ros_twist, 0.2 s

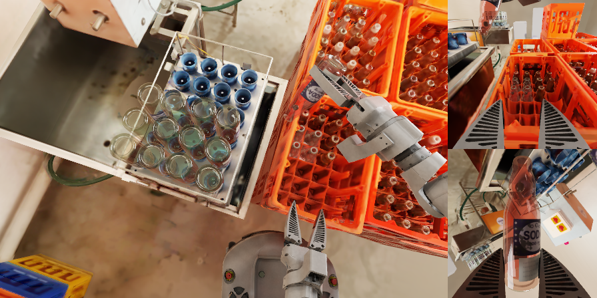R 767 55 1116, 82 54 -19, -37 74 56, 64. L 454 42 909, 86 -22 -45, -25 -97 0, 68. Base. Camera 442 270 1639, 24 2 -97, 5 -100 -1

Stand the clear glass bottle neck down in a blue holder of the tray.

right_twist: {linear: {x: -0.046, y: 0.093, z: 0.154}, angular: {x: -0.71, y: -0.84, z: 0.25}}
right_gripper: {position: 0.024}
left_twist: {linear: {x: 0.000, y: 0.000, z: 0.000}, angular: {x: 0.00, y: 0.00, z: 0.00}}
left_gripper: {position: 0.070}
cmd_vel: {linear: {x: 0.000, y: 0.000}, angular: {z: 0.00}}
